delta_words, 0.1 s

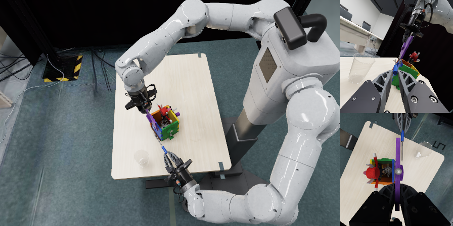R -112 848 509, 17 98 -9, -85 10 -52, 7. L -16 939 332, -53 2 85, 73 -50 47, 10. Camera 1071, 0 86 50, 100 0 0

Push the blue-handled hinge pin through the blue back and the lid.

R right 1 down 2 near 2 tipaway 0 close 7 L right 0 tipaway 0 close 10
